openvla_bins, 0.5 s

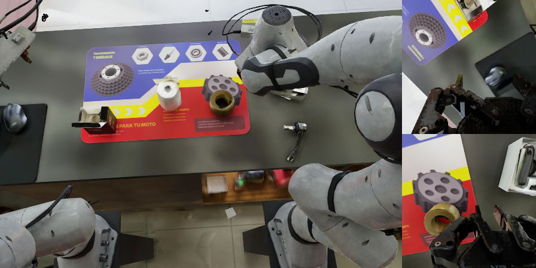R 182 -168 1074, 2 33 94, 99 14 -6, 31. L -505 -164 880, 1 32 95, -49 83 -28, 88. Camera 1054, -1 -33 -94

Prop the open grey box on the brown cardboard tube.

180 119 127 128 132 139 90 128 128 128 128 128 128 255
